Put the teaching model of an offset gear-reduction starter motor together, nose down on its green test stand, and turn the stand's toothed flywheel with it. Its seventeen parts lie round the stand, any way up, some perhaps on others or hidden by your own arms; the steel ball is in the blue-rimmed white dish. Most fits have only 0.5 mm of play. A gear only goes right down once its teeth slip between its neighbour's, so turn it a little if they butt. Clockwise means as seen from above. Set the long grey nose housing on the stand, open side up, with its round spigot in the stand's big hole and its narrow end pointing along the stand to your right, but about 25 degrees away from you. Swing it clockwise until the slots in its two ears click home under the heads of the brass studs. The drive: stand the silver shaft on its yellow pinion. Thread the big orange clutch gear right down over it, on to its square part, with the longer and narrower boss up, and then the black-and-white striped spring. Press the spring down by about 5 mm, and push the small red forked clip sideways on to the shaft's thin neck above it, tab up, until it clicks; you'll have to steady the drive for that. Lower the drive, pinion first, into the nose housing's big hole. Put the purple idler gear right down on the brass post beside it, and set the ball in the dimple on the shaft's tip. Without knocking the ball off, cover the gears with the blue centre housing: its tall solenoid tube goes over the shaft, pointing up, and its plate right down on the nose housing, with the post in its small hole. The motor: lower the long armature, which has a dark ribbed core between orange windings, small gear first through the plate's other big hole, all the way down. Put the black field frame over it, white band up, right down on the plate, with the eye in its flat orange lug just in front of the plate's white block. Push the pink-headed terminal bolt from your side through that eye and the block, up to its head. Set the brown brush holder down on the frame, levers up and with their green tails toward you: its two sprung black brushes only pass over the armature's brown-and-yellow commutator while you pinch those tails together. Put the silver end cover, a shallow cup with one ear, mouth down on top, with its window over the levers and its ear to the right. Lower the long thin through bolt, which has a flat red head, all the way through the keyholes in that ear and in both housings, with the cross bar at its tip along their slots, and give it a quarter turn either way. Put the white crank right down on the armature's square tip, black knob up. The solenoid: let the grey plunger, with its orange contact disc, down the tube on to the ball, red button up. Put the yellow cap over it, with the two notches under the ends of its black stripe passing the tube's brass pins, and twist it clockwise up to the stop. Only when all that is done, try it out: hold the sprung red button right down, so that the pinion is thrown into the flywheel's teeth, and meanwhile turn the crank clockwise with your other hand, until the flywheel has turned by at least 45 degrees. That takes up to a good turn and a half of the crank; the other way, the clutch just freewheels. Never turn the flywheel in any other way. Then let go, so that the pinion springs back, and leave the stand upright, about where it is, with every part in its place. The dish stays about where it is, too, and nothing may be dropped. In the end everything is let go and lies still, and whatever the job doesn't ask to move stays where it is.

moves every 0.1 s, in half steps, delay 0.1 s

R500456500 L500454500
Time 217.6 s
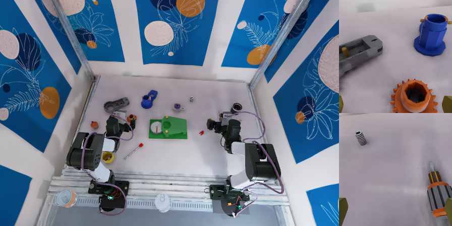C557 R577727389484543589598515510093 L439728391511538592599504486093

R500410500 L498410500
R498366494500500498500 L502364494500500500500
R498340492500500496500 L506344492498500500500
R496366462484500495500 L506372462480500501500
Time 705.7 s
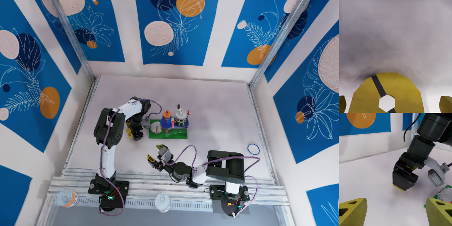C557 R483713331425503566566500575055 L450742369468593482549500413088

L492502508
L494502508
L496498506
L500494506
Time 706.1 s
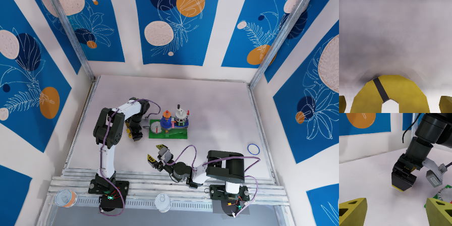C557 R483713331425503566566500575055 L448743369468593482548500412088

L502492504
L502492502
L500492500
L500494500
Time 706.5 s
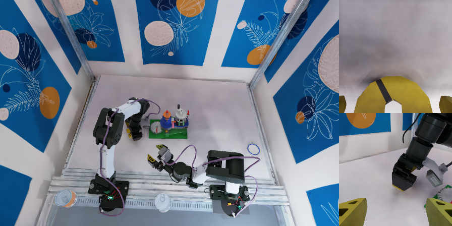C557 R483713331425503566566500575055 L448743370469594483548500412088

hold
hold
hold
hold
L500500498498500500460
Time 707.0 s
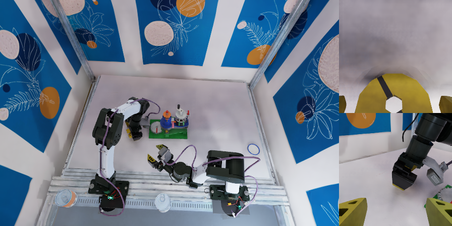C557 R483713331425503566566500575055 L448743370469594484548501412088

L500500498498500500460
L500500498498500500476
L500500498498500500489
L500500498498500500489
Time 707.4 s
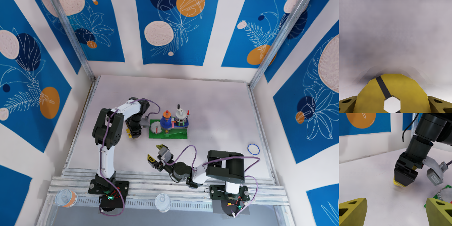C557 R483713331425503566566500575055 L448743370469594484548501412057

L500500498498500500489
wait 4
R518486509502494502500 L502472490496500502490
R537470518504486506500 L501444480492498502490
R561462531506484508500 L516426489500496494490
R576450541508486510500 L530414503511492485490
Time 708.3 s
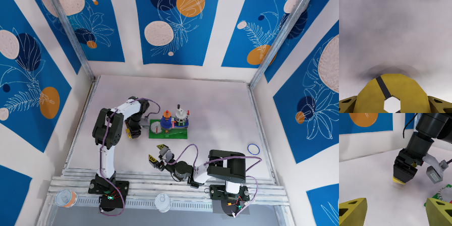C557 R486713332423503564564499577055 L448740369468593482548499412057

R576448535509486512500 L540412508521490479490
R571448529511484512500 L546416510525488475490
R573452527510484510500 L550422510525486473490
R571456527510482510500 L554426510525486473490
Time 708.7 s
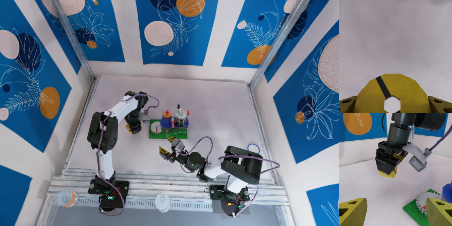C557 R498707341422499562562501578055 L451728371476597490550503414057

R571458523508482508500 L559428511527486471490
R569462521508482508500 L561428511527486471490
R569464517506480508500 L563426513529486469490
R544478504502482506500 L551444514523488475490
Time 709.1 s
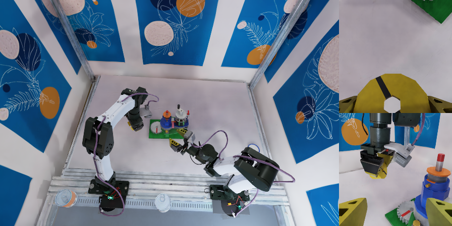C557 R511700349421492560560500580055 L457718372487599500555507417057

R542480504502486504500 L555438516525488473490
R548478510504492504500 L559430519529486469490
R559476519504498506500 L563426523531488469490
R565472525504500508500 L567414527536486464490
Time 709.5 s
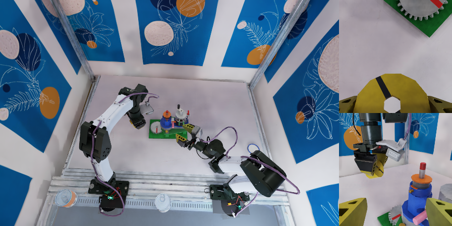C557 R518696353419488558558500581055 L461711372496600507560509420057

R563472525504500508500 L571410531538486462490
R559468521506500508500 L569416531536486462490
R536470506508496506500 L574410535540486460490
R514470493508494506500 L576402539542486458490
